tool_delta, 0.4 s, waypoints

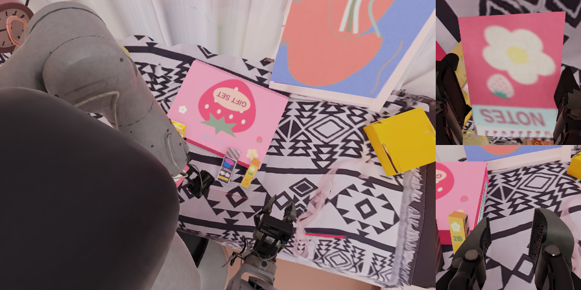R 168 824 33, 39 18 91, 92 0 -39, 37. L -126 924 130, -6 100 4, -62 -1 -78, 82. Camera 1009, 1 98 21, 100 -1 0

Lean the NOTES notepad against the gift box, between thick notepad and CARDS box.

R500500500500500500501 L522469489509482550459
